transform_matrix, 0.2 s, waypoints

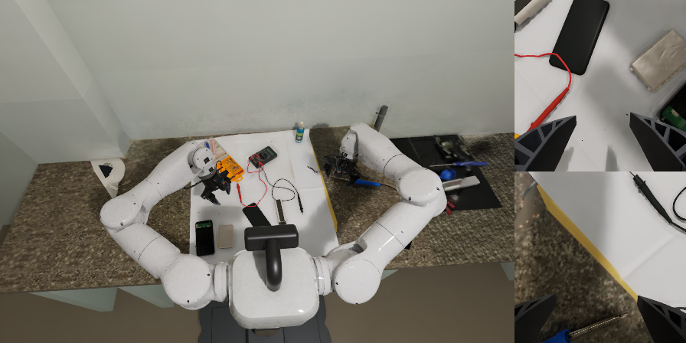R 440 -333 122, -9 7 -99, 65 76 0, 77. L 395 159 99, -17 -26 -95, -76 64 -4, 64. Camera -163 39 1138, 55 -3 -84, -6 -100 -1
right matrix: -0.759 0.645 -0.086 0.440 0.641 0.764 0.073 -0.333 0.113 0.001 -0.994 0.122; gripper: 0.077
left matrix: -0.622 -0.764 -0.170 0.395 -0.718 0.644 -0.263 0.159 0.311 -0.042 -0.950 0.099; gripper: 0.064

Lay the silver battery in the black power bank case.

right gripper: 0.078
left matrix: -0.792 -0.577 -0.201 0.359 -0.551 0.816 -0.175 0.158 0.265 -0.028 -0.964 0.091; gripper: 0.071
